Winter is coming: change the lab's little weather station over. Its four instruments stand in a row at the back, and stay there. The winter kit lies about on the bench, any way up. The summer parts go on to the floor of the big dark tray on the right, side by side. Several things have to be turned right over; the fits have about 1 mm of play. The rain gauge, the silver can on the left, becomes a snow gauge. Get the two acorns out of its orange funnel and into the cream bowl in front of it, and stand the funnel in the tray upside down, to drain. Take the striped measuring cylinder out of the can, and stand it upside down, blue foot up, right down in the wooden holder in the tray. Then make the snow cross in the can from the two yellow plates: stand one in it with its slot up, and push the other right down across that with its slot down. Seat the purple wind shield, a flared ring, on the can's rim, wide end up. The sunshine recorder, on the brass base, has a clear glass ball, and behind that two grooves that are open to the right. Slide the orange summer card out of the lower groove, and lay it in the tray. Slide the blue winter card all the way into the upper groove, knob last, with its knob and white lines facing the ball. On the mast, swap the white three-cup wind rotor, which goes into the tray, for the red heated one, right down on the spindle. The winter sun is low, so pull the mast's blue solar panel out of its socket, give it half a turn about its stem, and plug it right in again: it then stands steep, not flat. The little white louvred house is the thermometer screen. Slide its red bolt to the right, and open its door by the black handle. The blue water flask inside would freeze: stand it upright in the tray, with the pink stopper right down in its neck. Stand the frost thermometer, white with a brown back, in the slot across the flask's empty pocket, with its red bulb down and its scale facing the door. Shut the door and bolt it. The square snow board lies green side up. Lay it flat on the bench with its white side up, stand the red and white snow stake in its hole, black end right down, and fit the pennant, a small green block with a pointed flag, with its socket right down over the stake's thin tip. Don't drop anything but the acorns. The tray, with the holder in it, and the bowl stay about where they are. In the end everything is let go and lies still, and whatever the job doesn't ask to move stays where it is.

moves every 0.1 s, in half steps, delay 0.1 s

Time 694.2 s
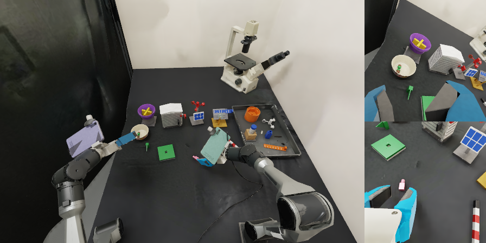C549 R524704360449576540560498580040 L438648359517546587587452508126

R492506493
R494502494
R496500497
hold
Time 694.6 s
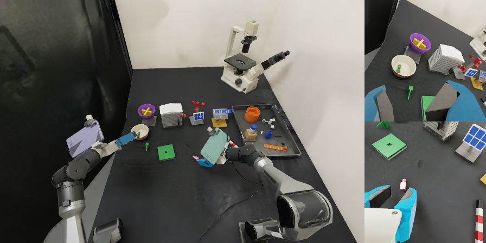C549 R524705359448576538559500581040 L438648359517546587587452508126

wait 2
R489514504
R482526508
R483526511
R488524516
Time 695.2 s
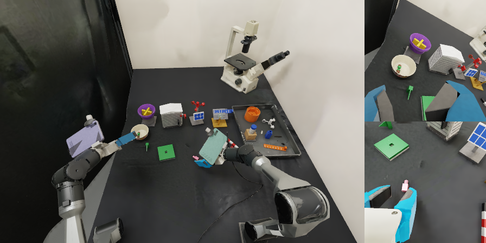C549 R521707359447576537558502581040 L438648359517546587587452508126

R492522514
R493520513
R496512509
R496512509
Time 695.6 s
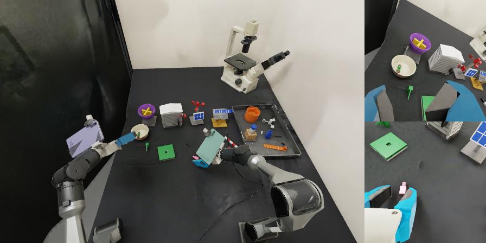C549 R519710361447576537558501581040 L438648359517546587587452508126

R497512511
R497512511
R500510509
R502512508
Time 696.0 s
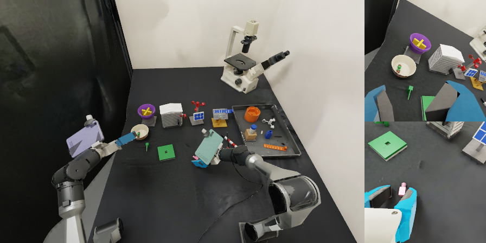C549 R518712361447576537559501581040 L438648359517546587587452508126

R503510505
R505508502
R506506499
R506506499
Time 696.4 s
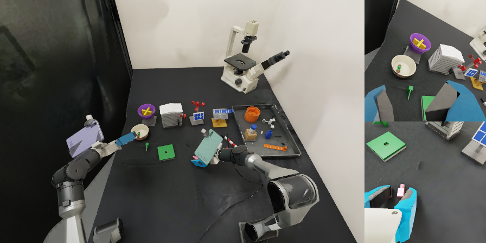C549 R517713363447576538559501581040 L438648359517546587587452508126

R506506499
R506506499
R506506499
R506506499
R506506499
R506506499
R506506499
R505506497
R505506497
R505506497
R505506497
R505506497
R505506497
R503506498
R503504498
hold
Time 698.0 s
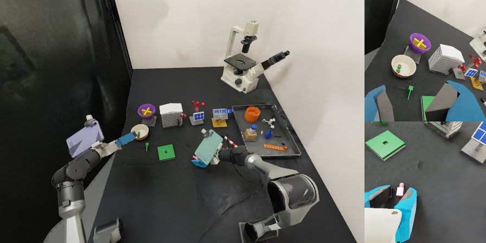C549 R518713363448576538559500581040 L438648359517546587587452508126

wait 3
R500500500500500500492
R500500500500500500492
R500500500500500500485
R500500500500500500485
R500500500500500500485
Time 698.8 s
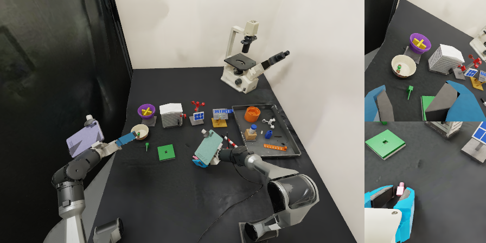C549 R518714362448576538559500581025 L438648359517546587587452508126

R500500500500500500487
R500500500500500500489
R500500500500500500490
R500500500500500500494
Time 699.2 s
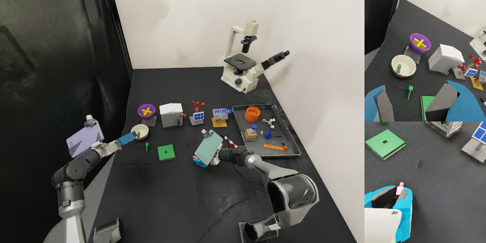C549 R518714362448576538559500581015 L438648359517546587587452508126

R500500500500500500494
R500500500500500500494
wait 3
R501492502
R502484503
R501478502
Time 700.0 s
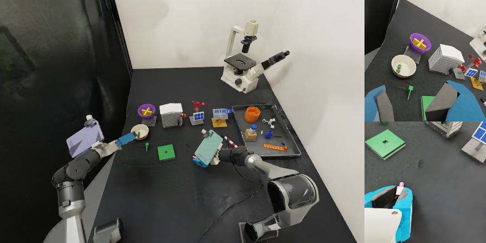C549 R518714362448576538559501581015 L438648359517546587587452508126

R499470503
R497462502
R493452504
R494454506
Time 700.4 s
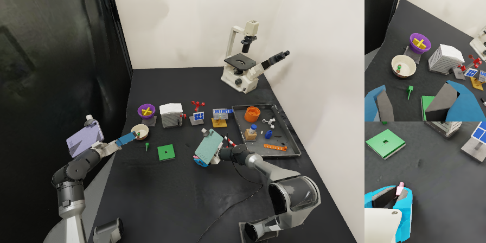C549 R519712362449577537559501581015 L438648359517546587587452508126

R496458505
R496468505
R496474505
R496478505
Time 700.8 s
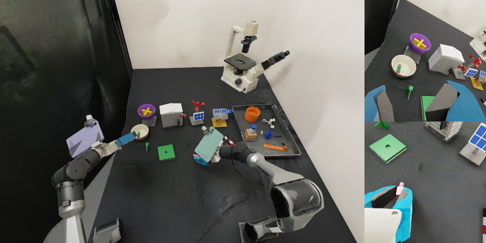C549 R518708362448577537559501581015 L438648359517546587587452508126

R496480505
R496480505
R496480505
R496480505
R496480505
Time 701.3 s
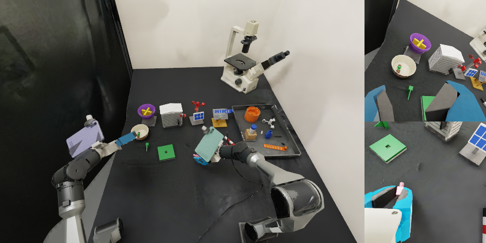C549 R518708362448577537559501581015 L438648359517546587587452508126

R497484504
R497488504
R497490504
R498488505
R498488505
R498488505
R497490504
R499490503
R499492503
R499492503
R499492503
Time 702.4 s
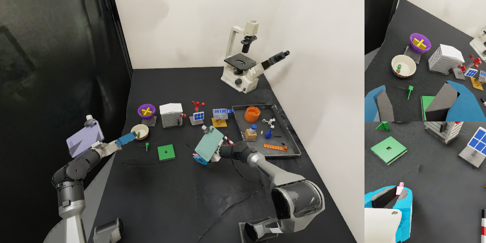C549 R518707362448577537559501581015 L438648359517546587587452508126

R499492503
R499492503
R499492503
R499492503
R499494503
R501496502
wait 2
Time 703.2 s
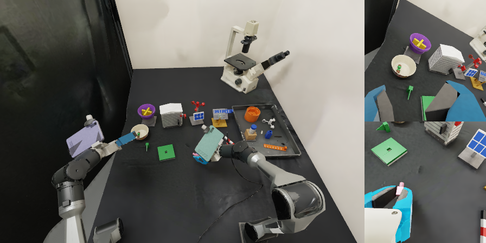C549 R518706362448576537558500581015 L438648359517546587587452508126

hold
R510484506505498497490
R518470508510496494490
R537468514514488483490
R553476517516484475490
R571486520517480465490
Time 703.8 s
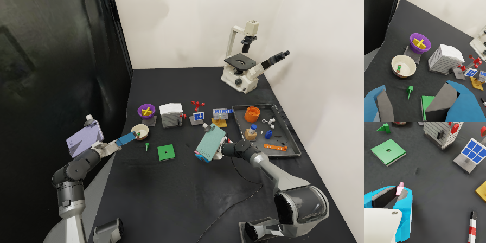C549 R521701364450577540555493583015 L438648359517546587587452508126

R582494523517480461490
R587498525515480457490
R591498528517480456490
R565498519512486468490
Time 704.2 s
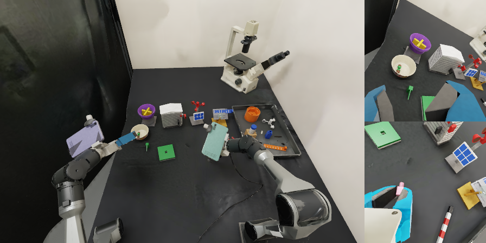C549 R534700367462583541542475588015 L438648359517546587587452508126

R566498520510486469490
R573496524511486466490
R562496521510488472490
R567498522508486468490
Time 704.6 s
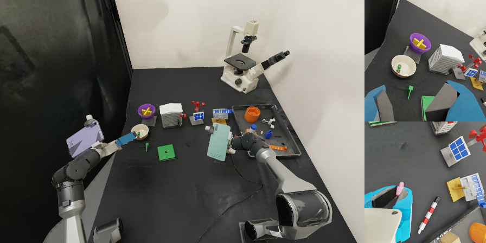C549 R545700370473586544530464588015 L438648359517546587587452508126

R574496526507484464490
R564498521508486468490
R570502523507486467490
R575502525505486463490
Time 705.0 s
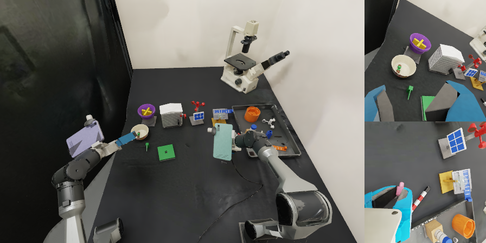C549 R556698373484587546517456588015 L438648359517546587587452508126

R565500523505488468490
R572498527506486465490
R577498528505486463490
R565498526503486469490
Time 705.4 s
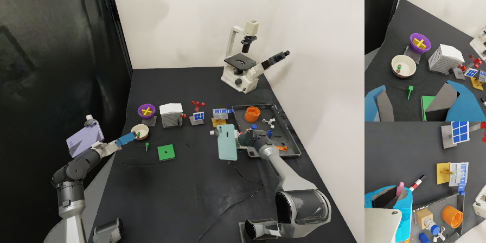C549 R567697376497588548504452588015 L438648359517546587587452508126

R571494529504486466490
R575492532504484461490
R564494529503486469490
R568490531504484466490
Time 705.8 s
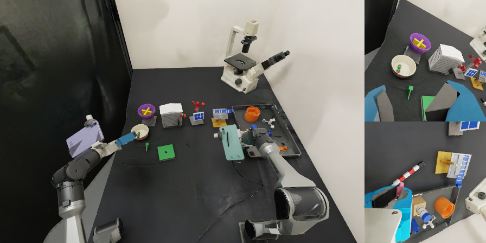C549 R579696379509587549489452587015 L438648359517546587587452508126

R572486535504482461490
R560488533505484468490
R563486536503484464490
R570484539502482462490
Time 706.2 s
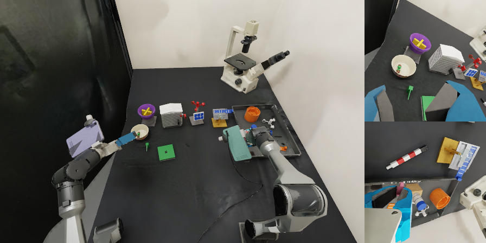C549 R590695382521584550475455586015 L438648359517546587587452508126

R558486534500484468490
R562484537501482465490
R567482538499480462490
R553486534500482468490
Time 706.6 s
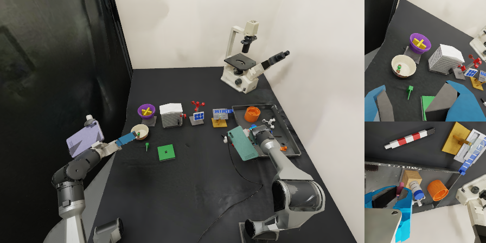C549 R599693385530580552464460584015 L438648359517546587587452508126

R556484535499480466490
R563482539497478461490
R548488533497482470490
R552488535495480466490
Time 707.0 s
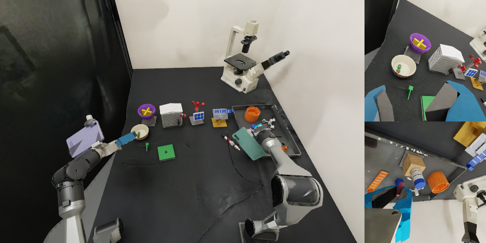C549 R612690389542573554449470581015 L438648359517546587587452508126

R558488539493478463490
R564490542491474459490
R559494540489474460490
R539498533492480470490
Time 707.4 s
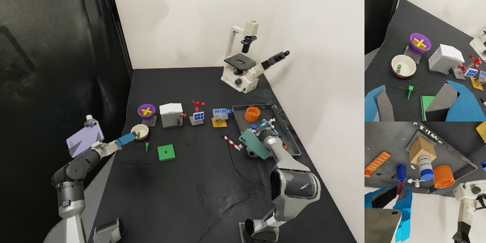C549 R623688393550567555437484576015 L438648359517546587587452508126

R525506529494482476490
R520512528494484481490
R518518524494484485490
R510526517492488490490
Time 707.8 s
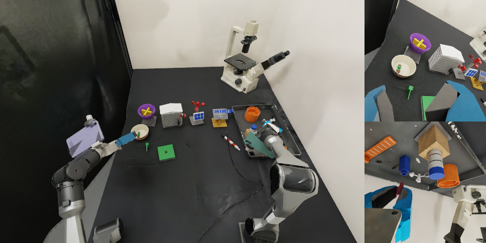C549 R629687396555562556430497571015 L438648359517546587587452508126

R501528513495492496490
R494530510495492498490
R494530510496492500490
R494526506496494500490
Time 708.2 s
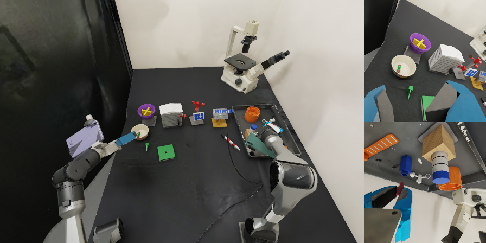C549 R631689398555561557428500570015 L438648359517546587587452508126

R493528504497494499490
R493530504497494499490
R491528505
R491524505
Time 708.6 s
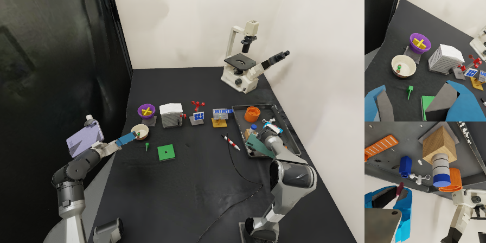C549 R631691398555561557428500569015 L438648359517546587587452508126

R490520503
R490520503
R492520502
R490520503
R490520503496496500490
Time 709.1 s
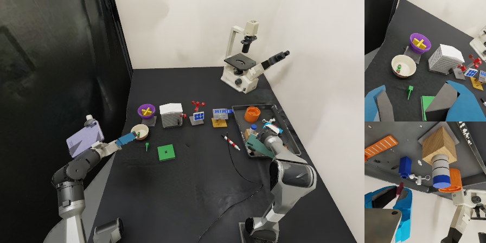C549 R631691398555561557428500569015 L438648359517546587587452508126

R492520502
R492520502
R492518502
R492518502
R492518502
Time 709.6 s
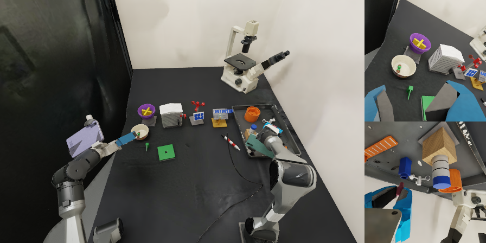C549 R631692398555561557428500569015 L438648359517546587587452508126

R492514502
R492512502
R492512502
R492512502
R492512502
R492512502
R492512502
R492512502
R492512502
R492512502
R492512502
R492510502
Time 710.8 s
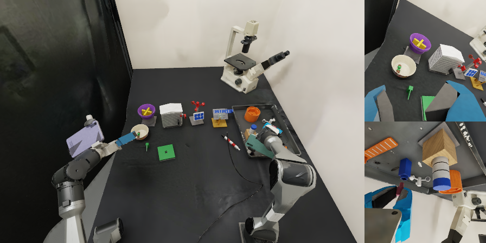C549 R631693398555562557428501569015 L438648359517546587587452508126

R492508502
R495504503
R495502503
R495502503
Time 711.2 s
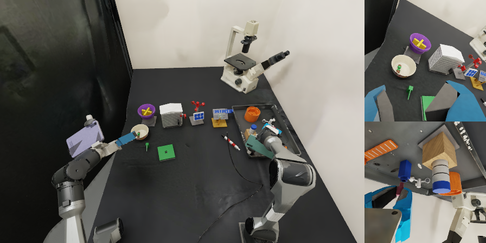C549 R631694398554562557427501569015 L438648359517546587587452508126

R495500503
R497500502
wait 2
R497500502
R495500503
R497500502
hold
R497500502498498501490
R497498504496498500490
R496498505493498499490
R497494506493498499490
R501494502493500499490
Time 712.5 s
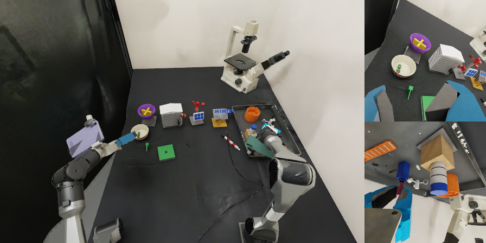C549 R630694399553564556425503567015 L438648359517546587587452508126

R500496500
hold
R501496502
R501496502
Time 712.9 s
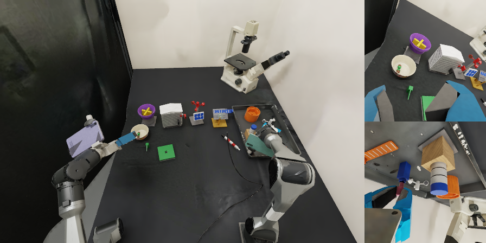C549 R630694399553565554425505566015 L438648359517546587587452508126

R503494501
R503494501
R503494501
R503494501
R503494501
R503494501
R503494501
R503494501
R501496502
R501496502
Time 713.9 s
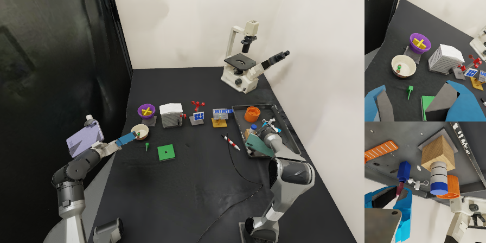C549 R630694399553565554426505567015 L438648359517546587587452508126

R501496502
R501496502
hold
hold
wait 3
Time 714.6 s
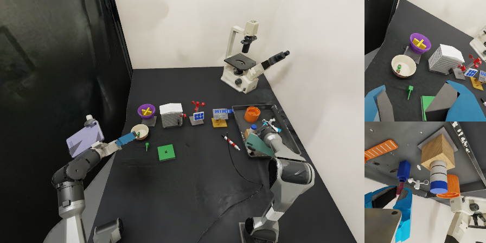C549 R630694399553565554426505567015 L438648359517546587587452508126

hold
R501502497
R501504497
R501506497
R501508497
R499510498
R499512498
R499514498
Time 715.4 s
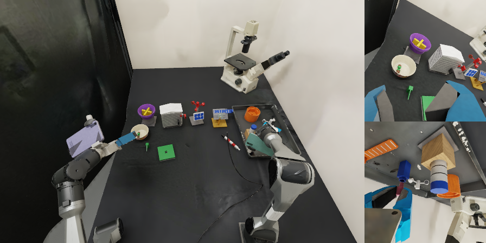C549 R630694399553565554426505567015 L438648359517546587587452508126

R496516497
R495516498
R496514500
R494514501
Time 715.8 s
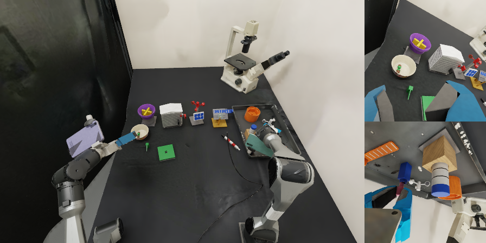C549 R631695398554565553427505568015 L438648359517546587587452508126

R494514501
R496514500
R496512500
R495512498
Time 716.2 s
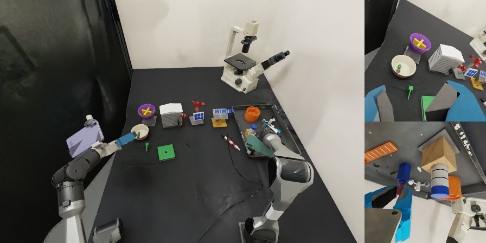C549 R631696399554565554426505568015 L438648359517546587587452508126

R495510498
R495508498
R495508498
R495508498
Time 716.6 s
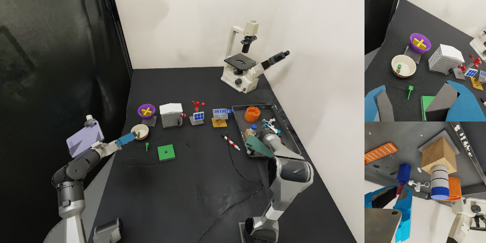C549 R631696399554565554427505568015 L438648359517546587587452508126

R497506499
hold
hold
hold
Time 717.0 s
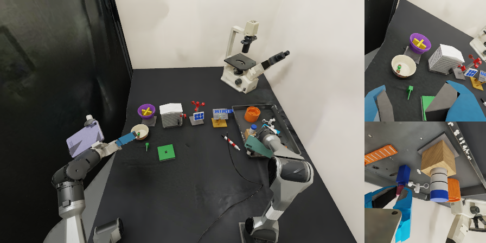C549 R630697398553565554426505567015 L438648359517546587587452508126

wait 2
R498502501499502498490
R497506499
R501508497
R504510495
R503512494
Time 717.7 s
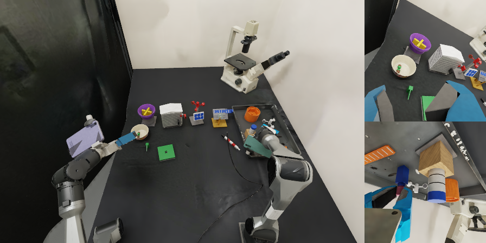C549 R629698399553565554426505567015 L438648359517546587587452508126

R504508495
R503506496
R501506497
R501506497
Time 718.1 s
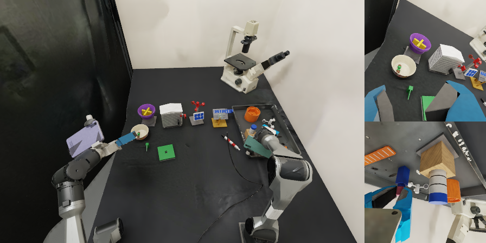C549 R630698399554564554426505568015 L438648359517546587587452508126

R500506496
R501506497
R501506497
R500506496
R500506496
R501506497
R501506497
R500506496
R500506496
R501506497498502501519
R501506497498502501519
R495498491498502501513
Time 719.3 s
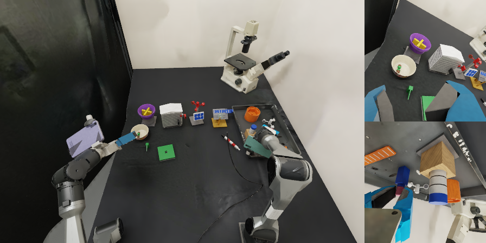C549 R630698399554564554426505567019 L438648359517546587587452508126

R490488485
R485480476
R482470471
R484466468
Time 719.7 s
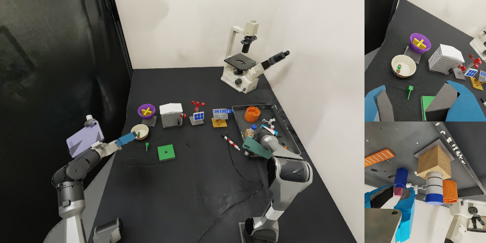C549 R627698398553565554426505567032 L438648359517546587587452508126

R484468468
R491478475
R497488483
R502492487
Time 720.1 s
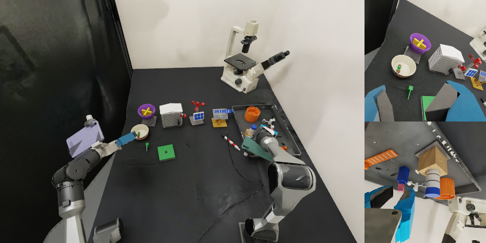C549 R624694395553565554426505567032 L438648359517546587587452508126

R505494488
R503494489
R504494491
R504492491
R504492491
R504492491
R504492491
R504492491
R503494494
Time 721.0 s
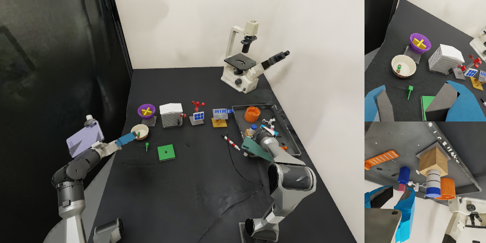C549 R624694394553565554426505567032 L438648359517546587587452508126

R503498496
hold
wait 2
R489482492
R477468483502500499500
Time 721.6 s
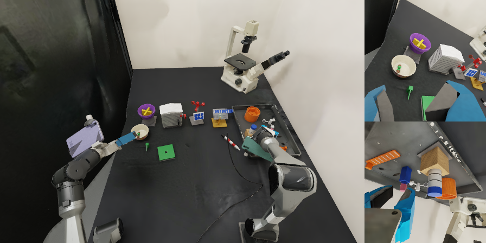C549 R625693393554565553427505568032 L438648359517546587587452508126

R457446469503498498500
R445434459505496497500
R433424450506494499540
R425420443506494499540
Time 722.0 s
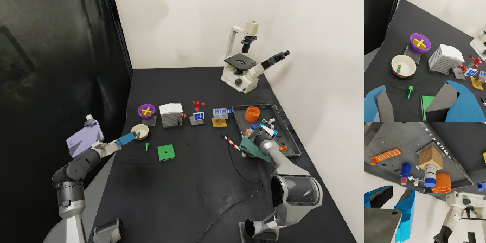C549 R617683389554563556425504567039 L438648359517546587587452508126

R416422439507490501540
R413426438506488503540
R422442445506486506535
R428452453506484506518
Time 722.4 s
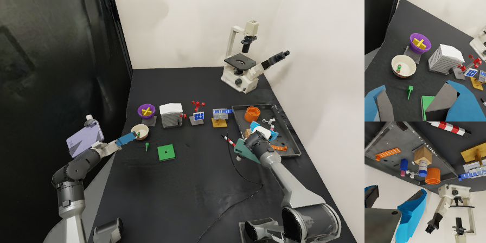C549 R603669379550560562422500562102 L438648359517546587587452508126

R433462457503484505505
R455478472501490502500
R454478475502488503500
R444472474503484505500
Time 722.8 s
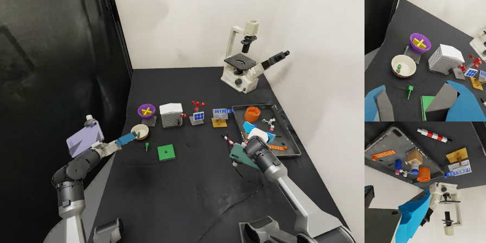C549 R592662373543560568417497556113 L438648359517546587587452508126

R432464469504480507500
R452476479503486505500
R450474480503484505500
R440468478504480507500
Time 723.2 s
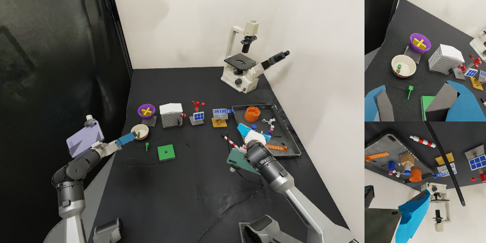C549 R583658368534561572412493547113 L438648359517546587587452508126

R425462473505476509500
R446470482504484507500
R445474483504482507500
R435472481502480508500
